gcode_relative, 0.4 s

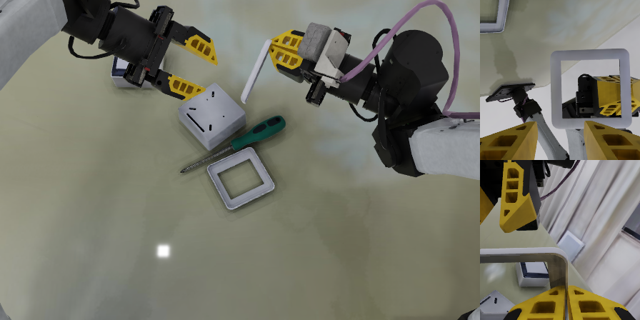R 392 -59 213, 48 88 3, 77 -44 47, 1. L 353 41 213, -14 -82 -56, 76 -45 47, 33. Camera -22 4 730, 43 -1 -90, -3 -100 0

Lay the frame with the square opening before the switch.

T1 G91 G1 X0.3 Y0.4 Z-0.3 A0.1 B0.2 C0.1 S0.0
T2 G91 G1 X0.5 Y-0.2 Z-0.5 A-0.1 B0.0 C0.3 S31.9
